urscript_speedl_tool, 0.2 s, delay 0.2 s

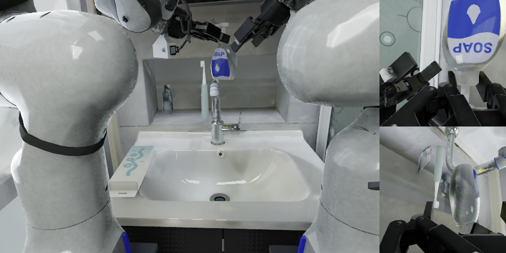R 147 50 766, -46 66 59, -75 7 -66, 89. L 90 26 799, 87 35 34, -38 4 92, 34. Camera 375, -2 34 94, 100 5 0

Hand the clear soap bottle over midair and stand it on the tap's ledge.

speedl(in_tool([-0.012, 0.004, -0.012, 0.00, 0.00, 0.00]), a=5) # right
rq_move(0) # right
speedl(in_tool([0.002, -0.016, 0.023, 0.05, 0.00, 0.01]), a=5) # left
rq_move(255) # left
